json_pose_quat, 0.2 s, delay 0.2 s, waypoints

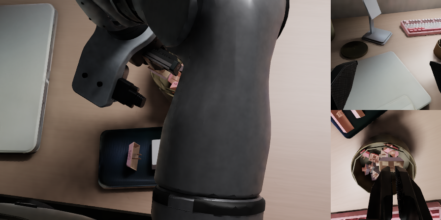R 264 -15 94, -1 -4 -100, 41 91 -4, 4. L 169 279 190, 90 -36 -26, -36 -93 3, 82. Camera 20 -212 708, 28 27 -92, 17 -96 -23
{"right": {"position": [0.264, -0.015, 0.094], "rotation": [0.002, -0.212, -0.977, 0.021], "gripper": 0.004}, "left": {"position": [0.169, 0.279, 0.190], "rotation": [0.125, 0.781, -0.137, 0.597], "gripper": 0.082}}

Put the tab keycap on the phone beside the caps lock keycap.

{"right": {"position": [0.250, -0.005, 0.089], "rotation": [0.003, -0.279, -0.960, 0.025], "gripper": 0.000}}
